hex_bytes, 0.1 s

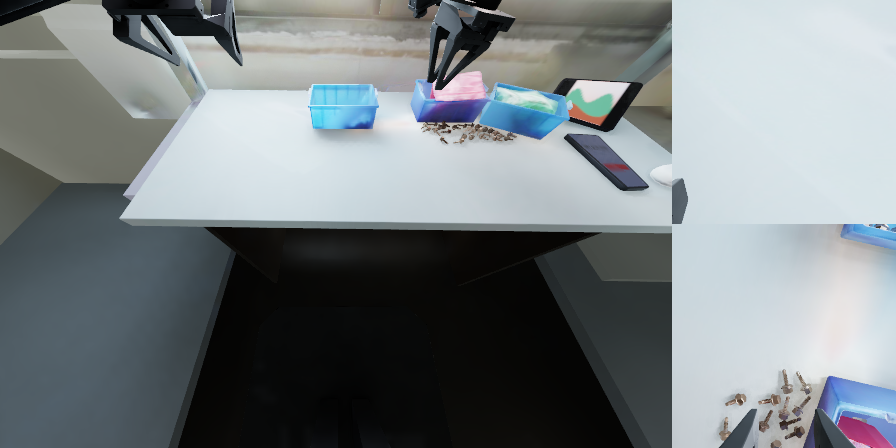R 183 164 397, -15 99 -3, -25 0 97, 25. L -206 124 377, -1 88 47, 100 1 0, 99. Base. Camera 273, 0 87 50, 100 0 0

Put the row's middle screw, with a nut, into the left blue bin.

7747918238158187B8BE3800800800800800800029800800800
